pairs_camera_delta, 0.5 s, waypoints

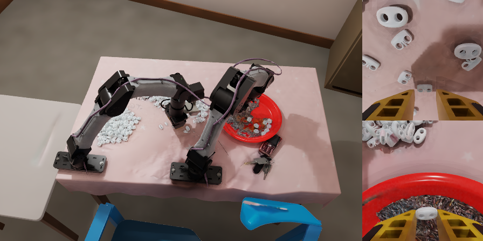R 215 -61 1343, -42 35 84, 33 -80 50, 20. L -27 12 1326, -9 56 82, 48 75 -46, 22. Camera 1162, 0 -52 -85

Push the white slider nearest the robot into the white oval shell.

R: position x=-4 y=+4 z=+12 rotation rx=+0.1 ry=+0.2 rz=+0.0 grip=-7 | L: position x=-1 y=+5 z=+7 rotation rx=-0.2 ry=+0.0 rz=-0.2 grip=-1
